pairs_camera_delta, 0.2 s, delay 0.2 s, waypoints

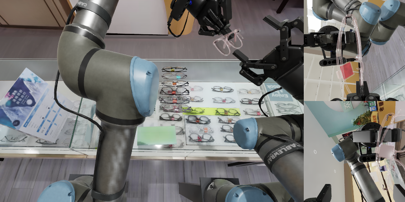R 224 -153 365, -65 -72 25, -26 52 81, 88. L 229 -195 463, 59 79 -15, -30 39 87, 3. Camera 743, -1 -45 -90

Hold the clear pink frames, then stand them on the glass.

R: position x=-2 y=+4 z=+1 rotation rx=-0.2 ry=+0.1 rz=+0.0 | L: position x=+0 y=-4 z=+1 rotation rx=+0.1 ry=+0.1 rz=+0.1 grip=-3
